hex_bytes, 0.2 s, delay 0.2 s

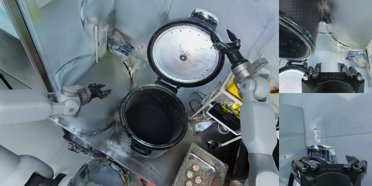R 448 480 648, -36 -12 92, 92 8 37, 101. L -8 823 503, 49 60 63, -83 12 54, 45. Camera 1196, 16 85 51, 98 -19 0

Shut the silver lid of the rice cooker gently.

7FB8048008008008000048008008008008008008E4
